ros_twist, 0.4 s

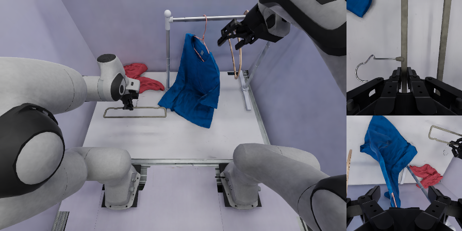R 407 -187 506, 26 41 -87, -23 91 36, 83. L 345 272 176, -1 -1 -100, -100 0 1, 10. Camera -107 23 865, 50 1 -87, 0 -100 -2

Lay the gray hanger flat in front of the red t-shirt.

right_twist: {linear: {x: 0.027, y: -0.059, z: 0.012}, angular: {x: -0.21, y: -0.12, z: -0.24}}
right_gripper: {position: 0.083}
left_twist: {linear: {x: -0.013, y: 0.069, z: -0.096}, angular: {x: 0.00, y: 0.00, z: 0.01}}
left_gripper: {position: 0.000}
